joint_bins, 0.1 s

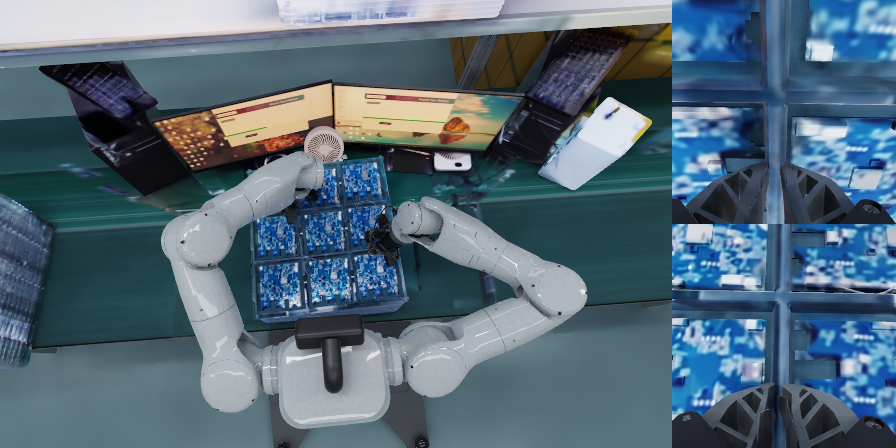R joints 33 -21 -37 -125 49 34 52, 310 -135 191, -1 42 -91, 100 3 0, 6. L joints -33 -79 46 -82 -46 52 -68, 450 126 191, -1 31 -95, -100 -5 0, 6. Camera 8 -14 1266, 34 -2 -94, -7 -100 -1

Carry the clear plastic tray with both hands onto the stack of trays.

128 128 128 128 129 128 129 68 127 128 128 128 128 128 127 66
